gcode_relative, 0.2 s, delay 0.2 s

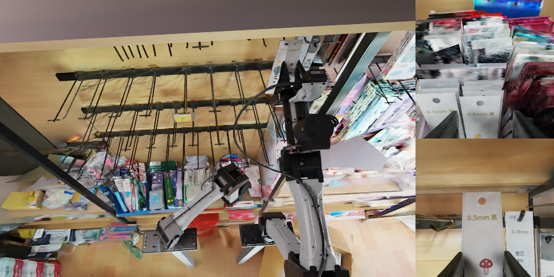R 280 -192 1070, 88 1 47, 1 -100 0, 33. L 362 -104 251, 85 1 -53, 2 -100 1, 43. Camera -159 31 1420, 56 -1 -83, -6 -100 -2

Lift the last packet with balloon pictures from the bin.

T1 G91 G1 X6.2 Y0.1 Z-5.5 A0.0 B1.0 C0.0 S28.4
T2 G91 G1 X5.4 Y2.0 Z-1.3 A0.4 B0.6 C0.1 S42.3
